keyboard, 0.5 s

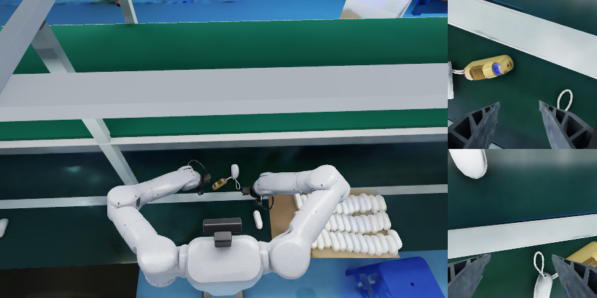R 139 1299 581, -26 93 24, -96 -26 -3, 59. L -109 1300 651, 23 90 37, -90 34 -27, 40. Camera 1390, 0 83 55, 100 0 0

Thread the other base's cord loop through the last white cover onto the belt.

R> d8 f1 s23 q1 l2 L> a10 f5 w1 i1 j3
